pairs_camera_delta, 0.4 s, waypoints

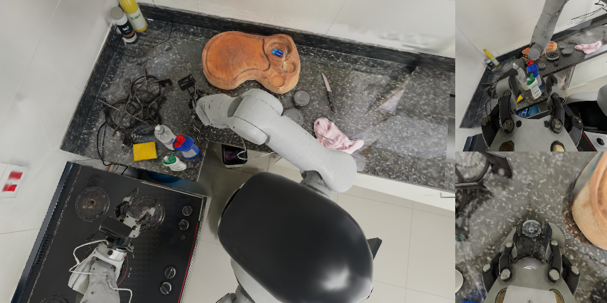R -147 -249 1048, -37 -41 83, 84 -53 11, 54. L -237 130 664, 47 -85 24, 85 51 14, 54. Camera 1010, 0 -20 -98

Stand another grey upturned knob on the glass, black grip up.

R: position x=-3 y=-1 z=+16 rotation rx=+0.0 ry=-0.1 rz=+0.3 grip=+1 | L: position x=+0 y=+0 z=+0 rotation rx=-0.4 ry=-0.3 rz=+0.0 grip=+1
